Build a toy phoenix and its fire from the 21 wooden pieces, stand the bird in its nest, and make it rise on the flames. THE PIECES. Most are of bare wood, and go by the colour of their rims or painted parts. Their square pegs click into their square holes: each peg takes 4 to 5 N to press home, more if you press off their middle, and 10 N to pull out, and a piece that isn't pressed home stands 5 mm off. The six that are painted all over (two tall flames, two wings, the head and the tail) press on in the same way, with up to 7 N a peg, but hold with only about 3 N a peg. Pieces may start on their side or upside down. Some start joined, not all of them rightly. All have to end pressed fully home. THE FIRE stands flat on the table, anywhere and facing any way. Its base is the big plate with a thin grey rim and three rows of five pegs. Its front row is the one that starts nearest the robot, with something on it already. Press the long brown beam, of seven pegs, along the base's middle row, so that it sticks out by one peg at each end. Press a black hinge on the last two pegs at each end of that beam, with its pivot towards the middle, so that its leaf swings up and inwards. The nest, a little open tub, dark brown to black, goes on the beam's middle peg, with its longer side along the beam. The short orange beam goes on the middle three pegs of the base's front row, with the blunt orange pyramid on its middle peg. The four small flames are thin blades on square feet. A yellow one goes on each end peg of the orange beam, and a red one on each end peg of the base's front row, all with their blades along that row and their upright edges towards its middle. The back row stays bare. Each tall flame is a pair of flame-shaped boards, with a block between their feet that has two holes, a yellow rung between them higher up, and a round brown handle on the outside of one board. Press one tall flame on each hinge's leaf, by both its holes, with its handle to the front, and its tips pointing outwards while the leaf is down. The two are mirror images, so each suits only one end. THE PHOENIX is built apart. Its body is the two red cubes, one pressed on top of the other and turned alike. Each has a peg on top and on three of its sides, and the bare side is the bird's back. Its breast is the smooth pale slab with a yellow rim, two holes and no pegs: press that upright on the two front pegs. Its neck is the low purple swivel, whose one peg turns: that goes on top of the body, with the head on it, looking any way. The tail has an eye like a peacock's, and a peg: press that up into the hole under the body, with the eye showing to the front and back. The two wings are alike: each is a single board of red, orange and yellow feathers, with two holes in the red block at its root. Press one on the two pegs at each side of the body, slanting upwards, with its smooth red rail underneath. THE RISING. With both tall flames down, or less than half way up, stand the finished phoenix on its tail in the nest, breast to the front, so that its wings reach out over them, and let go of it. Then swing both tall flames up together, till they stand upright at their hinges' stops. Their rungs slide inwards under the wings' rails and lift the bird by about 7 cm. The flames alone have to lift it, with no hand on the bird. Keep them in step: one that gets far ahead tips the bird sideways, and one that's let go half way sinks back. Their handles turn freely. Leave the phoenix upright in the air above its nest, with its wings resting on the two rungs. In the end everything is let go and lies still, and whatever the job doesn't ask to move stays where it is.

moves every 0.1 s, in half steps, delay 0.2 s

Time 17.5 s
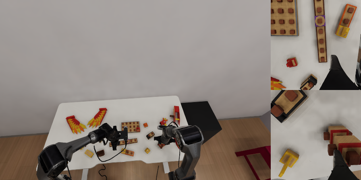C551 R548753319500600499599500487031 L470727315512599508504508400034

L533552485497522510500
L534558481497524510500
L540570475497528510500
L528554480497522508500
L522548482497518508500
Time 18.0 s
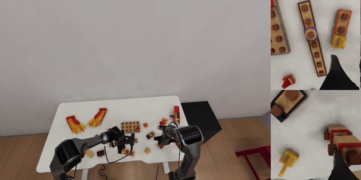C551 R548753319500600499599500487031 L478740312506600503489504401034

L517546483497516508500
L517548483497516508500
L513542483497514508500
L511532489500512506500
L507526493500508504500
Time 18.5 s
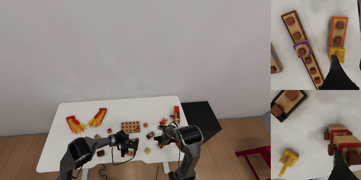C551 R548753319500600499599500487031 L482749309502600500480500402034

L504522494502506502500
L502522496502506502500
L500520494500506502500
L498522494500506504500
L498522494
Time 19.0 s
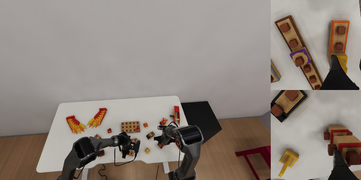C551 R548753319500600499599500487031 L483754308501600499478500403034

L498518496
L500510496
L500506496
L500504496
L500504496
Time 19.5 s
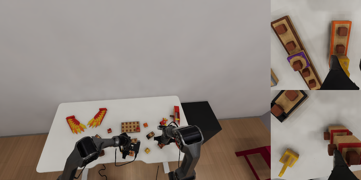C551 R548753319500600499599500487031 L483756308500600499477499403034

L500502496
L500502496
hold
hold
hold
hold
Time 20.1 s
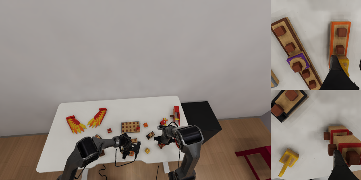C551 R548753319500600499599500487031 L483757308499600500475499403034

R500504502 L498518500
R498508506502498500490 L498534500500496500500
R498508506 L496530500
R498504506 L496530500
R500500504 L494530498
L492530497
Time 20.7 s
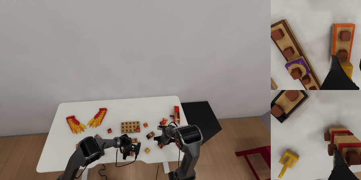C551 R548753319500600499599500488031 L484761308500600500475500403034

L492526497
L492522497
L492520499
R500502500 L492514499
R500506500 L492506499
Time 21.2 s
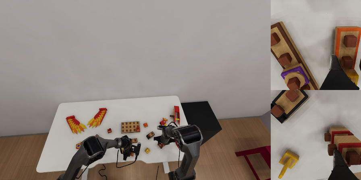C551 R548753319500600499599500488031 L484766308500600500475500403034

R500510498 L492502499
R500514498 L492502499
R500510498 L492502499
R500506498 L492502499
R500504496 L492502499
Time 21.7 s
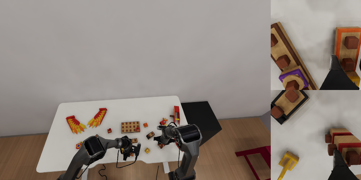C551 R548755320500600500599500488031 L484767308500600500476500403034

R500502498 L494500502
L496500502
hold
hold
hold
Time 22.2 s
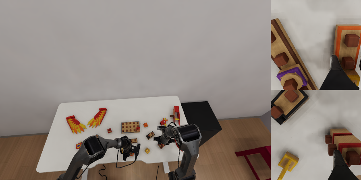C551 R548755320500600500599500488031 L483767308499600500477499403034

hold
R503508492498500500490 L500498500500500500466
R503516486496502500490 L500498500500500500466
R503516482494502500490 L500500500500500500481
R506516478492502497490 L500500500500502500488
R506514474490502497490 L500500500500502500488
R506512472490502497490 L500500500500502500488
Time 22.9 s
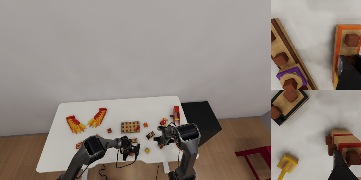C551 R548757319500600500599500488031 L483767308499600500477499403013

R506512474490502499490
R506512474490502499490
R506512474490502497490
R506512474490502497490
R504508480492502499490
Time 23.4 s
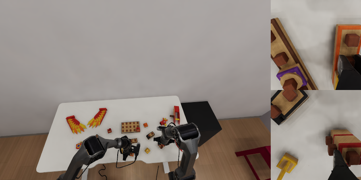C551 R548757319500600500599500488031 L483767308499600500477499403013

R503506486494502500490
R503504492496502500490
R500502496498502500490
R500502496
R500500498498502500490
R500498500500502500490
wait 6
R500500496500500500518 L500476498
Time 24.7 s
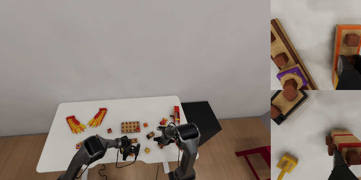C551 R548757319500600500599500488031 L483767308499600500476499403013

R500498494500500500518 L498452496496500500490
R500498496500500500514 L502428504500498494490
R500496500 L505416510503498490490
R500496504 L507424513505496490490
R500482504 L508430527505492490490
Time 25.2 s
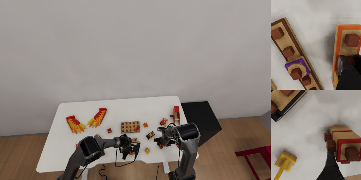C551 R548757318500600498599500487047 L483758309503600501476502403013

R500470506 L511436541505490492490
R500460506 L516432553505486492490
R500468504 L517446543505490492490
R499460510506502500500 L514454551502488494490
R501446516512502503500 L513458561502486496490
